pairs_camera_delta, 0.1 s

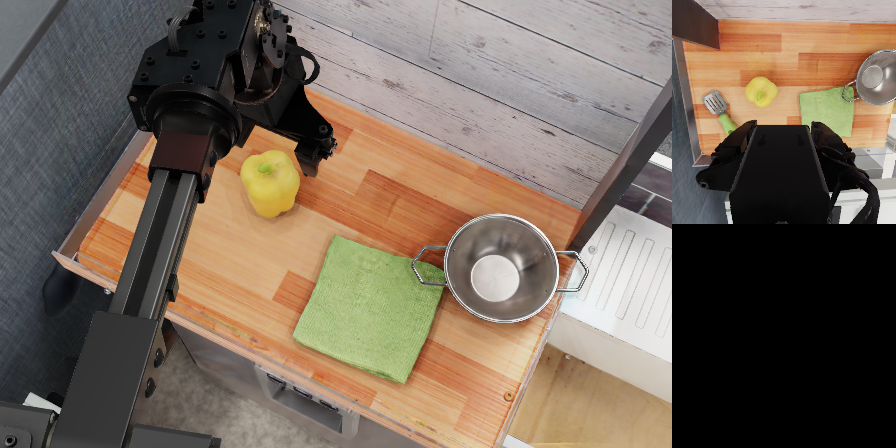R -42 -60 661, 10 33 94, 89 39 -24, 51. Camera 766, 0 -36 -93

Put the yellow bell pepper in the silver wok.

position x=-2 y=-1 z=+8 rotation rx=-0.3 ry=-2.1 rz=-4.8
